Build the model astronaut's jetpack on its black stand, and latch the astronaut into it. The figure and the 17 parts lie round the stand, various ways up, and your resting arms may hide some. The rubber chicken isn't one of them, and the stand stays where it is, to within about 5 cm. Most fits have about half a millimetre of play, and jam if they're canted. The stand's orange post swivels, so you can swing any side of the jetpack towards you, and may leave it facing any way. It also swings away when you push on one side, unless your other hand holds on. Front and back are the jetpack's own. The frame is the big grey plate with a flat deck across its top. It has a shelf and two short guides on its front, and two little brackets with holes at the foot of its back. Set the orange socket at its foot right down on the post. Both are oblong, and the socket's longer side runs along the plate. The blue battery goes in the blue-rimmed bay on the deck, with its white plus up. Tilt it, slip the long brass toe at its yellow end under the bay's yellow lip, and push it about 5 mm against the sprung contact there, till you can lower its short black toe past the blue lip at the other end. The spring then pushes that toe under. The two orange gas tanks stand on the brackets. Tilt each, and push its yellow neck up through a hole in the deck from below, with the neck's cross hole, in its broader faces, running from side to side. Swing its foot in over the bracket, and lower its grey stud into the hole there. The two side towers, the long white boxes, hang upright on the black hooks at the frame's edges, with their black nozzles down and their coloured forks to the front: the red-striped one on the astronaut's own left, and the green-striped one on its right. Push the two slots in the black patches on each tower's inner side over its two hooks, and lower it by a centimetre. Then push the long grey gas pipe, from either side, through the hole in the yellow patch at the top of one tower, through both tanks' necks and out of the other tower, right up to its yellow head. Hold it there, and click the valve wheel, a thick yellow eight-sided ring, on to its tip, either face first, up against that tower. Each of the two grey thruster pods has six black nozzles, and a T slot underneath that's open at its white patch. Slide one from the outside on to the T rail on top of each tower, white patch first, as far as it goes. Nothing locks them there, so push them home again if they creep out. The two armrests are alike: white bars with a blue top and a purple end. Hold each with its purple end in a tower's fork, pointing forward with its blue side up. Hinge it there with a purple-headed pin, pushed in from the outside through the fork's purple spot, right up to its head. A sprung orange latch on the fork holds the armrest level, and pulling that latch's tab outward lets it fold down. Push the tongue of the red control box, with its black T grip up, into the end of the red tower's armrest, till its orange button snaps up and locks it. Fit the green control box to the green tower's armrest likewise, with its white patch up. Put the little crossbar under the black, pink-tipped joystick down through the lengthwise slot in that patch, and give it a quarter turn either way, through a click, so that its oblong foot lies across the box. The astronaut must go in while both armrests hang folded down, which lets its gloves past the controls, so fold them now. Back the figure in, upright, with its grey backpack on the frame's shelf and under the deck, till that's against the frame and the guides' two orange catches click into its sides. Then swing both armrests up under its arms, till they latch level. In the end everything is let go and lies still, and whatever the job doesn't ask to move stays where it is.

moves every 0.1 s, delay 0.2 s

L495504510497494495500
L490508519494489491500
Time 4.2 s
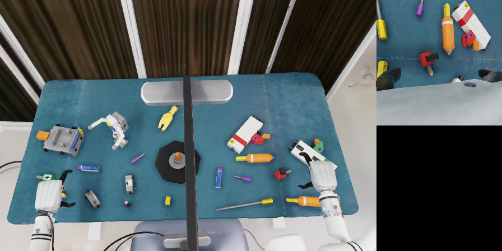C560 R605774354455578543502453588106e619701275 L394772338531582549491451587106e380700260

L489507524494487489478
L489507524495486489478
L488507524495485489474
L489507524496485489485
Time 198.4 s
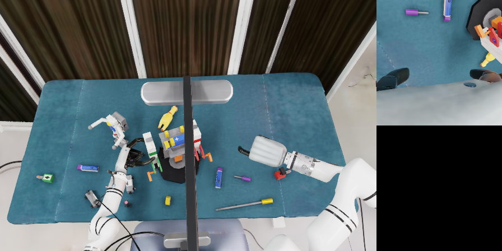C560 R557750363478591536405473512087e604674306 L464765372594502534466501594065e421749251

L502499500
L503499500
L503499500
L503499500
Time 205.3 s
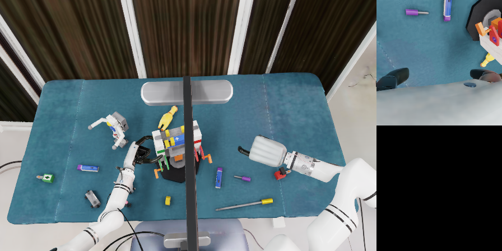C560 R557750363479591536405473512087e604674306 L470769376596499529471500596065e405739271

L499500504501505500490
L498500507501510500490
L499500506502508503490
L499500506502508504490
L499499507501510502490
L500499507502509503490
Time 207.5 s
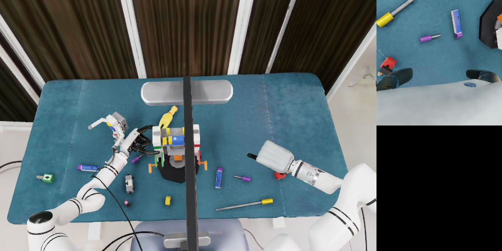C560 R565761357475596515413471540074e607677303 L470762380600500500500499600085e398721291

R512514491492509504500 L480478495506495504500e483499472
R511513492493508503492 L479494491502495505496
R513515491491510504491 L473507484502494510500
R514516490491509504500 L472508483500493508500
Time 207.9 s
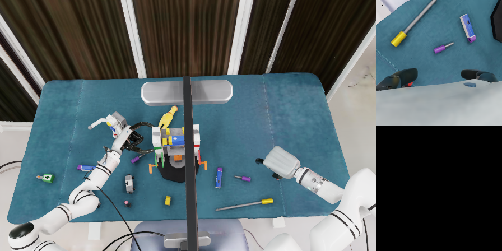C560 R572768353472596505423474558060e609679301 L465753377599510505496490599085e391718282

R513516491492509504492 L475511484499494508491
R514517490492510504491 L477515482499495509492
R514516490492510504500 L477518482498495510500
R513516490492510504500 L481519481498496509492
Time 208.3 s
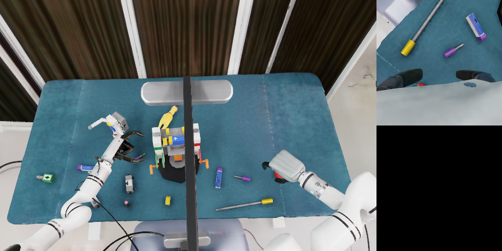C560 R577774350466594498432477570045e610682300 L456758369596525512491488599082e388720269

R513517490493511504500 L485521479497497508491
R513517490493511504500 L486523479497497509500e509514465
R512518489492510505500 L491523479496498508492e514519465
R512519489492510506500 L496524478496499508491
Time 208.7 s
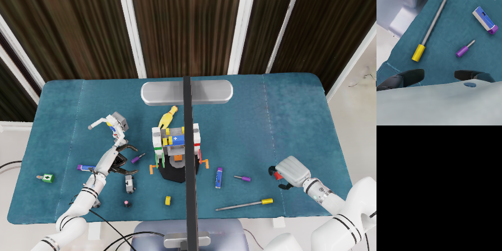C560 R582780346461592493445482581042e612685298 L450767361590541514489489599070e388722256

R512519489493510505500 L498524479496500508500
R510520490493510505500 L503524480496501506500
R508521490493510506500 L509524480497502506500
R507521490493510506500 L511524480497502506500e523517482
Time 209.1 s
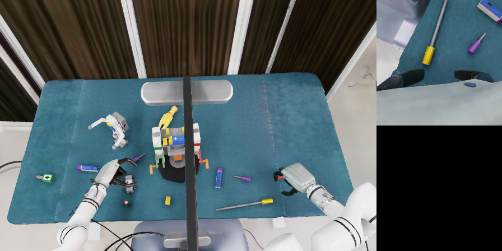C560 R587787343453588490458488590042e613690296 L449778352584554511491494599060e395730244

R503521491493510507500 L515523483497503505500
R500522492494510508500 L518522485498504505500
R497522492494509508500 L521522485498505505500
R494518494495507507500 L521522487498505504500
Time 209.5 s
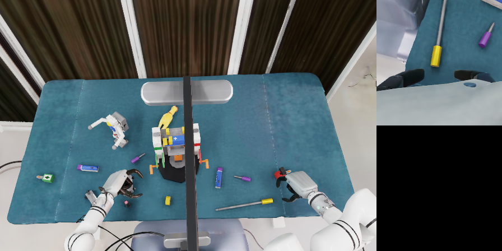C560 R589796339443582488472494596042e614696294 L455788344578562504498497600060e403735239

R493514498497505506500 L520518491499504503500
R493511499498504505500 L518515493499504502500
R494509498498504504500 L514512495500503502500
R495506499498503504500 L511510496
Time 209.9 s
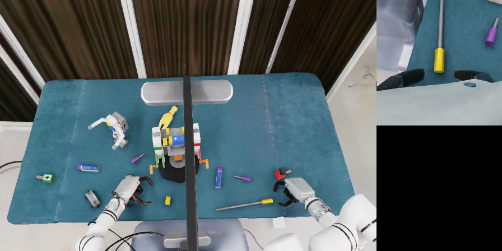C560 R587802337435575489481498598042e613702293 L463796339574567497505499600060e408740238

R498503500 L509507498500501501500
L506507499e501502504
L505506499499501500500e499501504
L504506499501503502500
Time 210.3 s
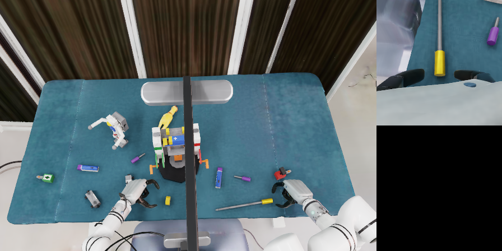C560 R586804336432573489484500599042e613704292 L468799338572569495508499600060e411742239

L505504500
L505505499500501501500
L505504499
L502502500
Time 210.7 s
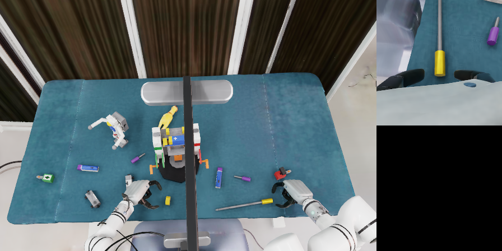C560 R586804336432572489484500599042e613705292 L470801337570571493511499599060e411742240

hold
hold
hold
hold
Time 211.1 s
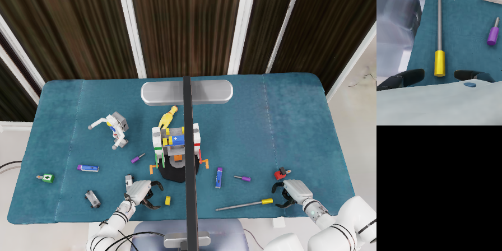C560 R586804336432572489484500599042e613705292 L471802337570571492512499599060e412743240

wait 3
R494506500 L505507499
R490511499 L510512499499499500500
R490511498500500499500 L511511498
R493509499 L510507499
R493507500 L508507498
R494507499 L508507498
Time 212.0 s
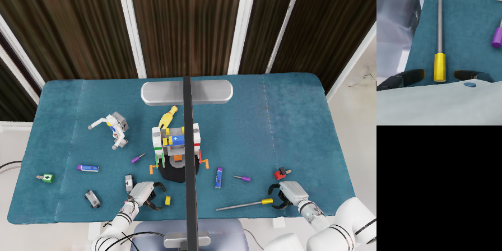C560 R583808336433573489484500599042e612708292 L473806337570571492511500599060e415745241

R497504500 L504504499
R498504500 L504503500
R497504500 L506504500
R495505499 L507505499
